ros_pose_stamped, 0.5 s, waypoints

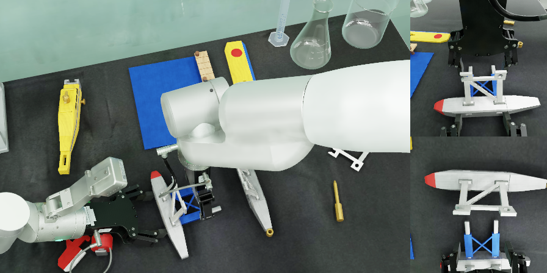R 458 -10 48, 1 1 -100, -99 -10 -1, 69. L 452 71 17, 11 -82 -56, -99 -13 0, 65. Camera 98 64 821, 51 -12 -85, -23 -97 0
right_pose: {position: {x: 0.4577, y: -0.0100, z: 0.0479}, orientation: {x: -0.742, y: 0.670, z: 0.000, w: 0.004}}
right_gripper: {position: 0.0694}
left_pose: {position: {x: 0.4517, y: 0.0713, z: 0.0167}, orientation: {x: 0.661, y: -0.584, z: 0.355, w: 0.310}}
left_gripper: {position: 0.0650}

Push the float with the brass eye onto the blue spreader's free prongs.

right_pose: {position: {x: 0.4753, y: -0.0231, z: 0.0619}, orientation: {x: -0.629, y: 0.777, z: -0.003, w: 0.013}}
right_gripper: {position: 0.0381}
left_pose: {position: {x: 0.4515, y: 0.0712, z: 0.0168}, orientation: {x: 0.661, y: -0.584, z: 0.355, w: 0.311}}
left_gripper: {position: 0.0636}
